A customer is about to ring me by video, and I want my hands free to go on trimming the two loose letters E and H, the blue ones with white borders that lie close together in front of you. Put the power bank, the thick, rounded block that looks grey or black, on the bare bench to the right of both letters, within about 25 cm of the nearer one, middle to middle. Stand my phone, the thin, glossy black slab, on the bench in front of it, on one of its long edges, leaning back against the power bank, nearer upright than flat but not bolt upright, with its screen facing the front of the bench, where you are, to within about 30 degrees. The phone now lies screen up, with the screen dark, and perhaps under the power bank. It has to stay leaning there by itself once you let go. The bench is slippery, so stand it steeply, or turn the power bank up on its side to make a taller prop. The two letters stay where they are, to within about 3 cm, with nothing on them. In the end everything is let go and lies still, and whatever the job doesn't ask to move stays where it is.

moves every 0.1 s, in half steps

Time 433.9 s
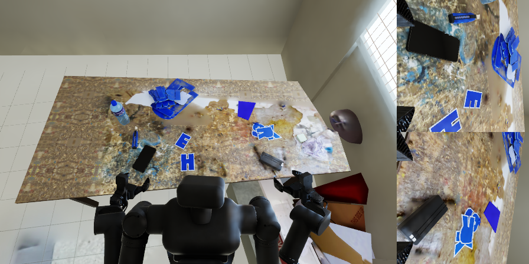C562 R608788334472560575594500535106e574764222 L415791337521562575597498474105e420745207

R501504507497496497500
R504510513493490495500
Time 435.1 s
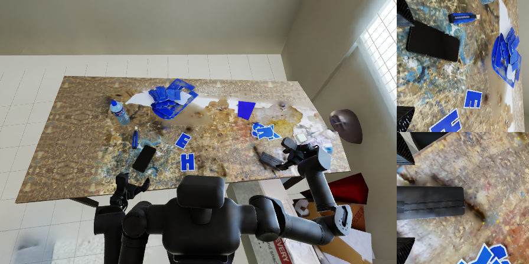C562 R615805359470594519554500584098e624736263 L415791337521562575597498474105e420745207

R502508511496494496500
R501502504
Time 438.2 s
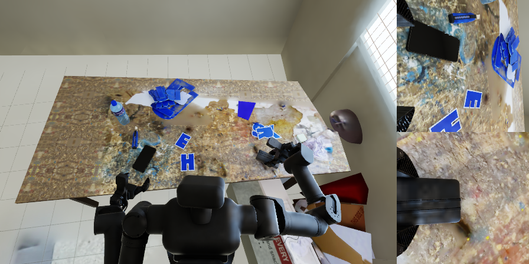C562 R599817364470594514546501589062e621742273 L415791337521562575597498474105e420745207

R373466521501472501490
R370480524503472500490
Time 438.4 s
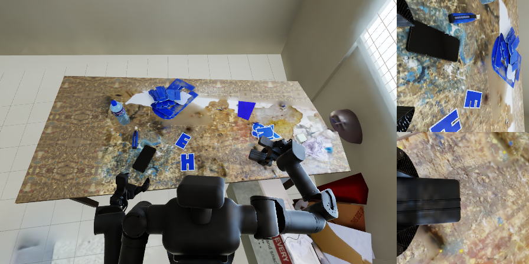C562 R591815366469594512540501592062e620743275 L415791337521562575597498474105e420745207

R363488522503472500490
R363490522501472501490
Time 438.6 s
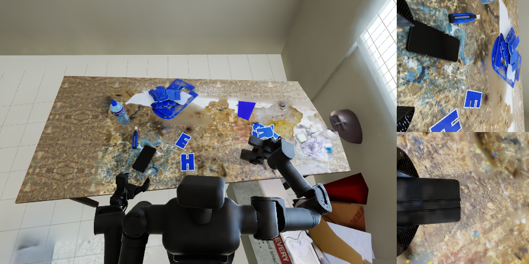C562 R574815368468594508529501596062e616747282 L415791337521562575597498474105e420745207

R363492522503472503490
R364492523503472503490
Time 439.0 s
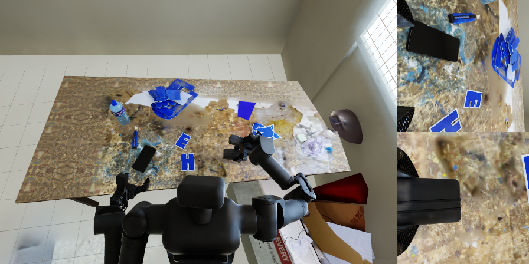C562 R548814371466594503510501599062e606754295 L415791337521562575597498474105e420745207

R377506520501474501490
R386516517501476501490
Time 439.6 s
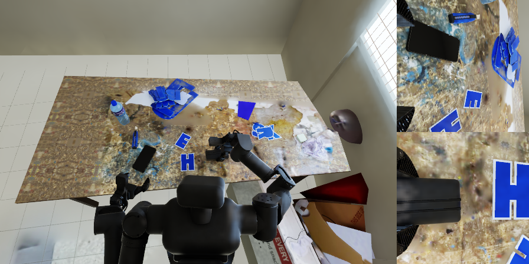C562 R524824374466594497492501600062e591760306 L415791337521562575597498474105e420745207

R496520504
R497510500
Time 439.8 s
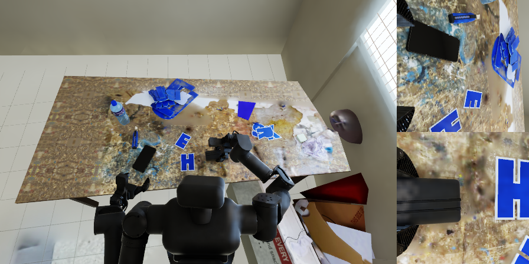C562 R524826375466594496492501600062e590761306 L415791337521562575597498474105e420745207

hold
hold
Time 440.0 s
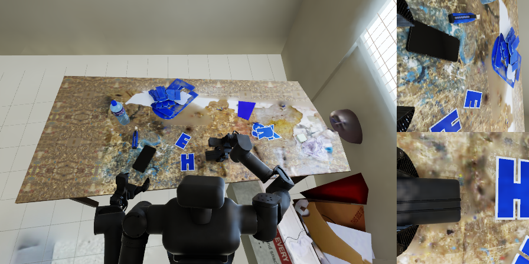C562 R524826375466594497492501600062e590761306 L415791337521562575597498474105e420745207

hold
hold
R499500501500500500540
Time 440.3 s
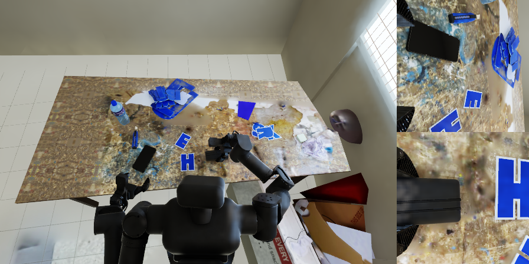C562 R524826375466594497492501600062e590761306 L415791337521562575597498474105e420745207

R499500501500500500540
R500498500500500500540
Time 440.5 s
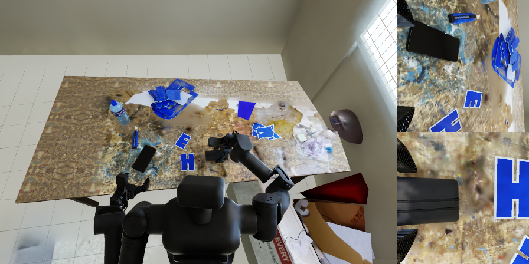C562 R523826375466594497492501600087e590761306 L415791337521562575597498474105e420745207

R503498500500500500525
R501484499500500500510
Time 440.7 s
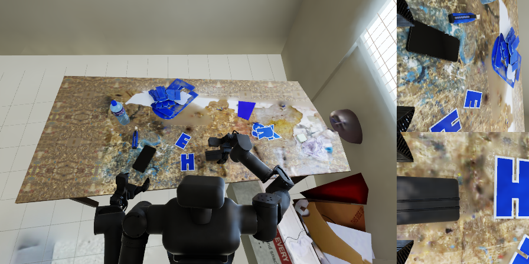C562 R524825375466594497492501600104e590761306 L415791337521562575597498474105e420745207

R501468499
R501440501
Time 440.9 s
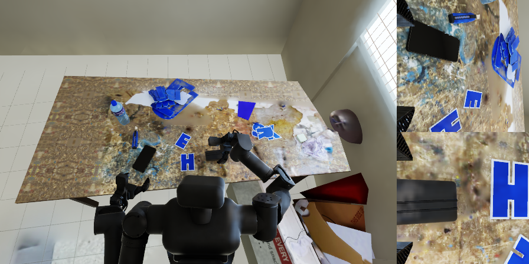C562 R523821374466594496492501600106e591760307 L415791337521562575597498474105e420745207

R501418501
R501426504
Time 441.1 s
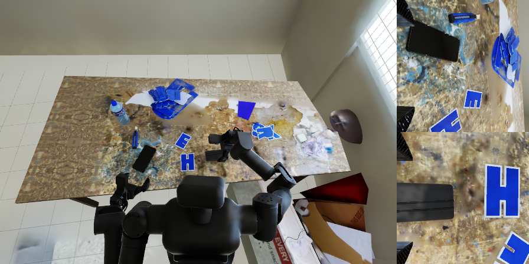C562 R523813374466594496492501600106e592758308 L415791337521562575597498474105e420745207

R501446504
R501474501e511480512
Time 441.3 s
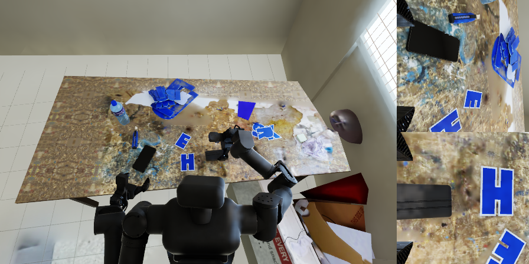C562 R523809375465594497492501600105e592756309 L415791337521562575597498474105e420745207

R501490501e510486508
R504500499
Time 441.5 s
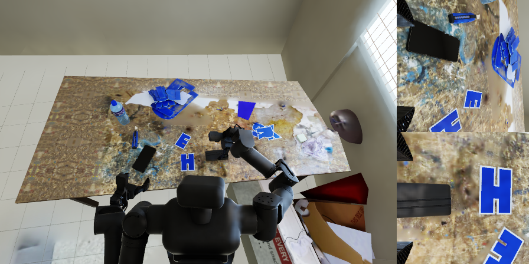C562 R523808375466594497492500600105e593755310 L415791337521562575597498474105e420745207

hold
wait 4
L498504510494502503500
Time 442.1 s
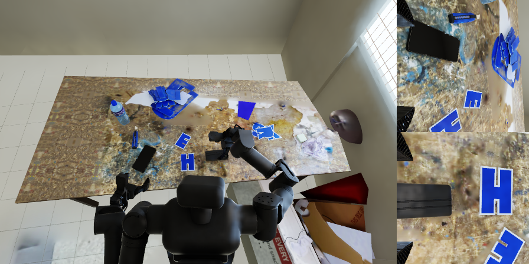C562 R524808375466594497492500600105e593755310 L415792337521563575597498475105e419746208

L496510517488502505500
L492514542475506512500
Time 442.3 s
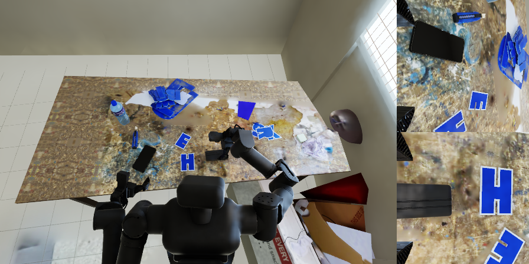C562 R524808375466594497492500600105e593755310 L415795338521569570597497474105e412750215

L489522559462508515500e353576680
L480518588455512522500e310532760
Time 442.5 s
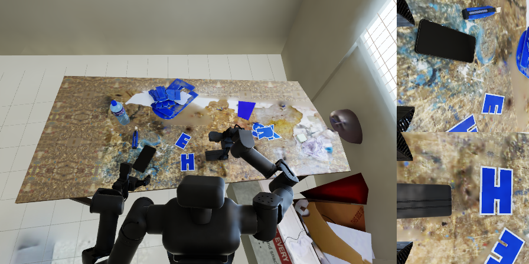C562 R524808375466594497492500600105e593755310 L414798343519579559596498472105e398756231

L474524599449514525500
L470538601435514527500e325350803
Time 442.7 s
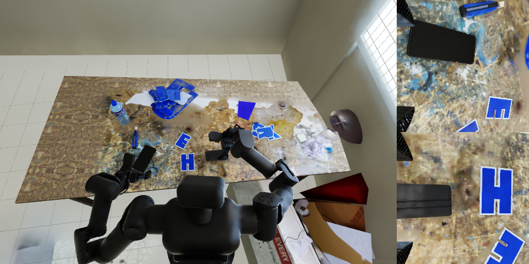C562 R524808375466594497492500600105e593755310 L416801350519585550595497468105e386754250

L457542607422516533500e371316839
L429540600419510542500e438328833
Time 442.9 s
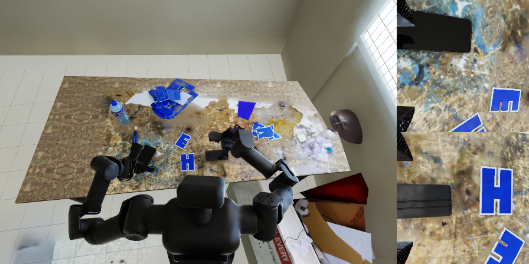C562 R524808375466594497492501600105e593755310 L422804357522590537591494460105e378749270

L397538594417504549500e491314817
L373528580425498552500e510312769
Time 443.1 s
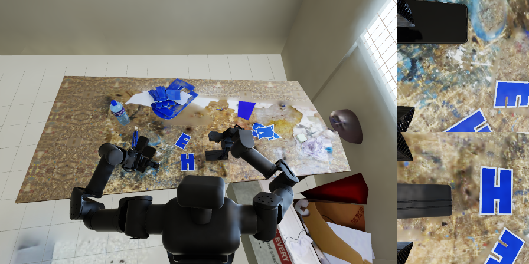C562 R524808375466594497492501600105e593755310 L427808361523594524589490455105e377744285

L354516571435494554500e523312733
L339502558448490553500e519330678
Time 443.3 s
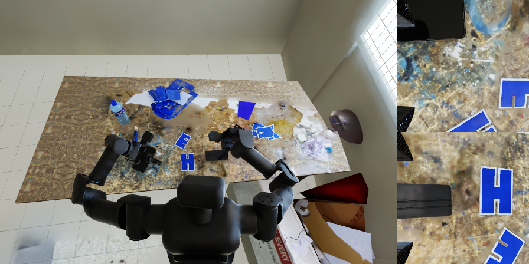C562 R524808375466594497492500600105e593755310 L427811364520597513588489453105e379739298

L336490546461486549500e514352628
L347480537473484541500e507380585
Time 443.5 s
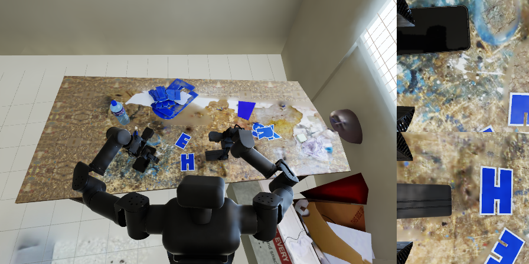C562 R524808375466594497492500600105e593755310 L420812367510599504589493455105e380731307

L377476525484484530500e503416548
L427480515495490518500e499454520
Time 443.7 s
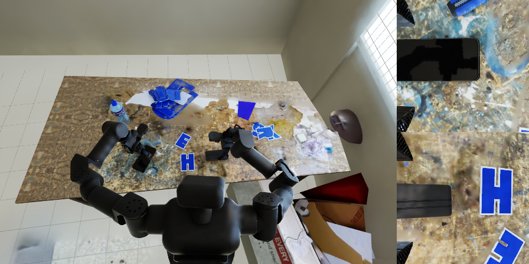C562 R524808375466594497492500600105e593755310 L410810369502600500591498459105e380724311

L477494502
hold
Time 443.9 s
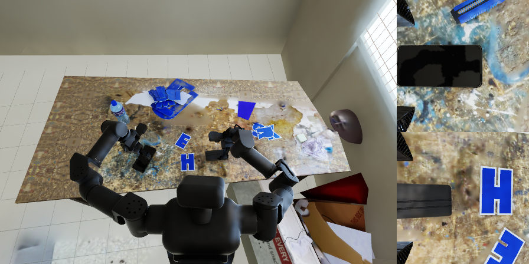C562 R524808375466594497492500600105e593755310 L407810369499600499592500460105e380722311

hold
hold
L500514500
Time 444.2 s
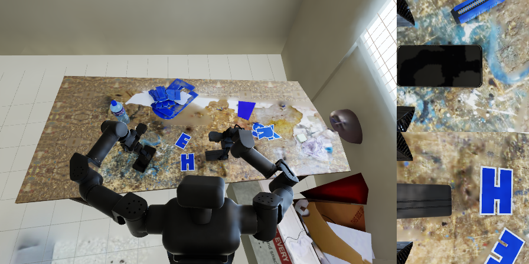C562 R524808375466594497492500600105e593755310 L407810369499600500592501460105e380722311

L500530500
L500560494
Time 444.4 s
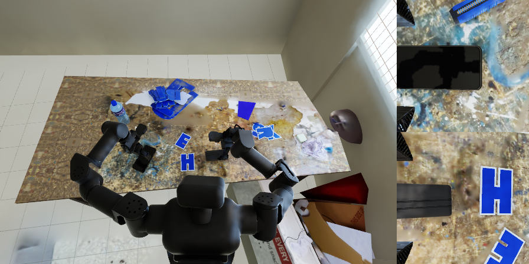C562 R524808375466594497492500600105e593755310 L407812370499600500592501460105e380723311

L505582493
L505584490e507514505
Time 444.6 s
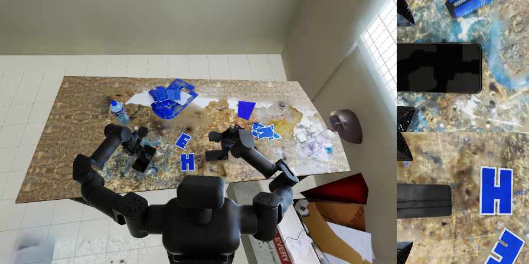C562 R524808375466594497492500600105e593755310 L407822369500600500592500460105e381726311

L503576492497502500500e508510506
L496548496
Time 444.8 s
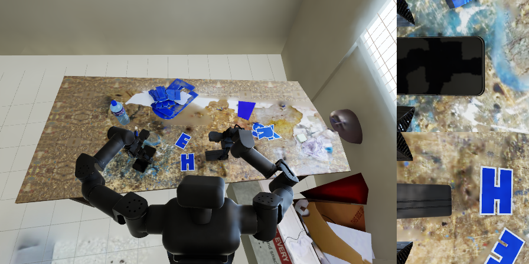C562 R524808375466594497492500600105e593755310 L407828369499600500591500460105e382727312

L500528497
L501512499
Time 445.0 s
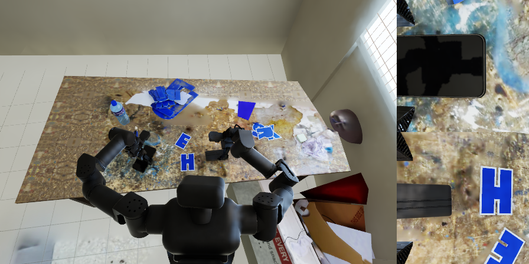C562 R524808375466594497492500600105e593755310 L407830369499600499591500459105e382727312

L501506499
hold
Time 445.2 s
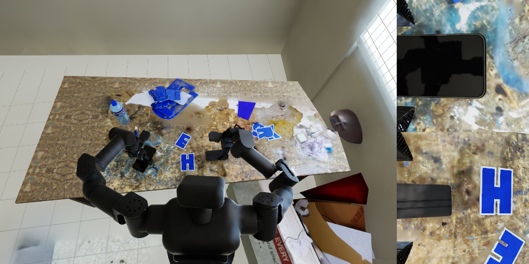C562 R524808375466594497492500600105e593755310 L407830369499600499591500459105e382727312

hold
L501502499500502500460
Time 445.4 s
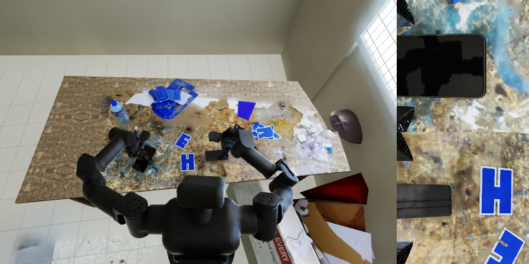C562 R524808375466594497492500600105e593755310 L407830369499600499591501459104e382727312

L501502499500502500460
L501502499499500499460
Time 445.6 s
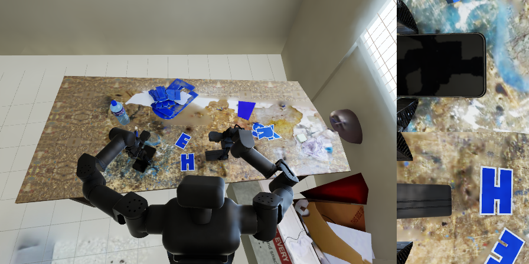C562 R524808375466594497492500600105e593755310 L407830369499600499591500459084e382727312

L500500500500500500460
L500500500500500500460
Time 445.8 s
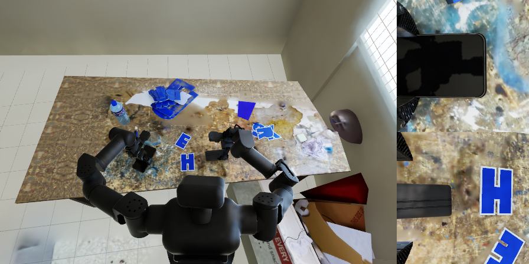C562 R524808375466594497492500600105e593755310 L407830369499600499591500459079e382727312

L501500499500500500460
L501500499500500500460
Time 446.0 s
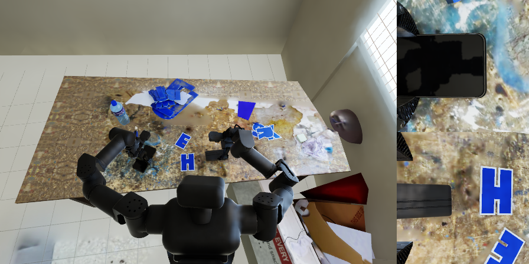C562 R524808375466594497492500600105e593755310 L407830369499600499591500459079e382727312

L500492500
L500484500
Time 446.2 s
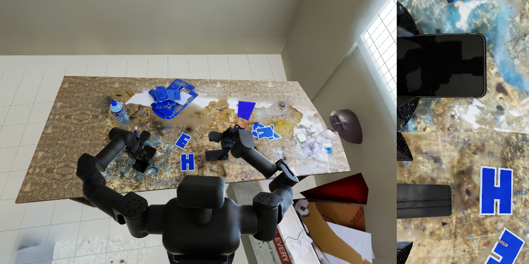C562 R524808375466594497492500600105e593755310 L407830369499600499591500459079e382727312

R499500501500500500460 L510464505504504502490
R500498503499502501460 L519446515510508502490
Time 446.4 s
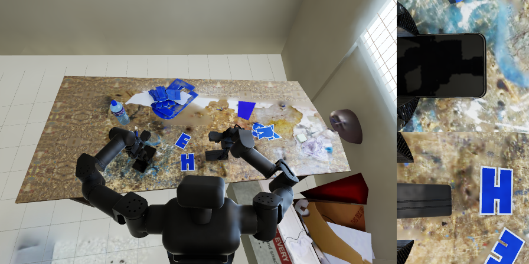C562 R524808375466594497492501600095e593755310 L409827368498600500590502457079e381726312

R501492507497506506460e508488506 L551434526518522505490
R499488511494508511462e508486509 L572430534525530510490
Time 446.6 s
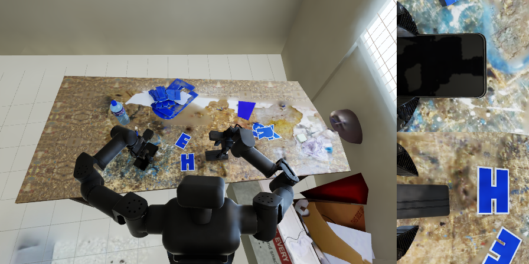C562 R523807375463593496494502600066e594754311 L413821371495600507586508450079e381725312

R505480523491512514479 L600430539531540510490e506478516
R503474527489516518489 L607432543535544512490e514480525
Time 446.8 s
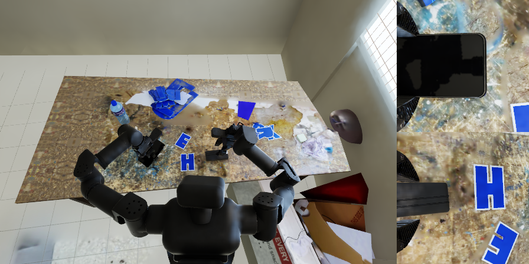C562 R524805377458591494498506600052e594753311 L423814375493598519578517440079e382723314

R503466533486522523500 L614442542536546513490
R501466534483524526500 L616452541536546513490
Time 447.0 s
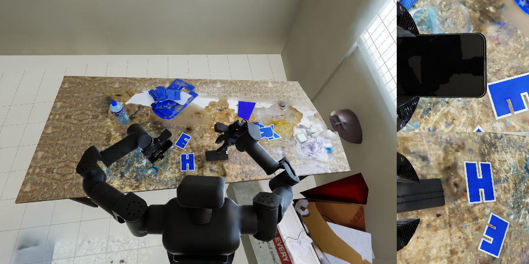C562 R524802380450586493505511599051e593753312 L434809379492594532567529431079e385723317

R503466536482526527500 L618464541536548513490
R501464534483524529500 L618472541536548513490
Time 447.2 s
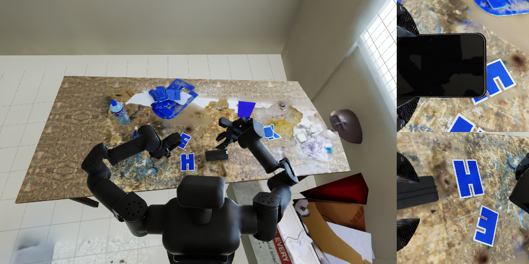C562 R524799383444582492511516598051e592754313 L443807383493590542556538427079e387724320

R503464536483524529500e495496510 L620478540536550516490
R503464536482526527500e494494511 L621480538536550516490
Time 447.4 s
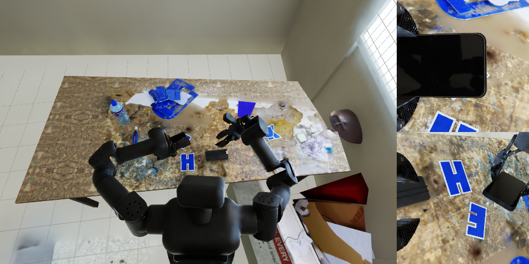C562 R524795386433574492518526595051e591754314 L457804388498582558537554424079e394726325

R504462540483526526500 L621480538538548514490
R501462540485524528500 L620480540538548514490
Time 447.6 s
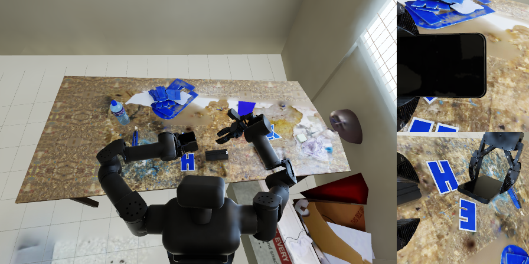C562 R524791390426567494523534591051e590753315 L469802393505573568521566428079e400727330

R503464536485524528500 L620482537536548516490e563478545
R503466533485522525500 L619480538536548516490
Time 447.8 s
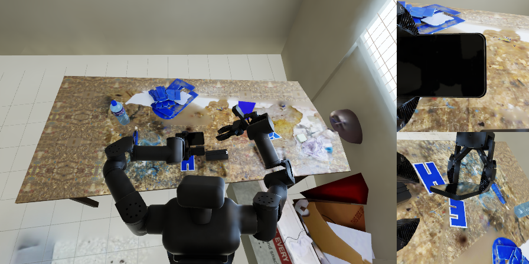C562 R524788392421561496526539588051e589754315 L479801395511567573510573432079e405726333

R500472527486518521500 L604482537535544514490
R499478523489516518500 L592482535533540516490
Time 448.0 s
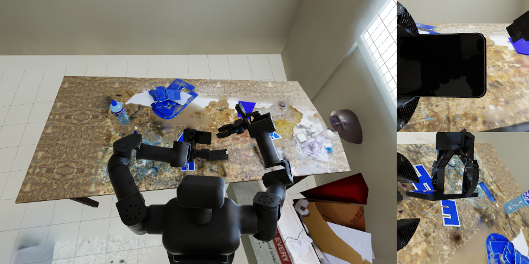C562 R524784396416554499529547584051e587754316 L493799400523556579492582444079e413722338

R499484517494510511500 L564490526524528511490
R501492510497506508500 L542490519515518508490
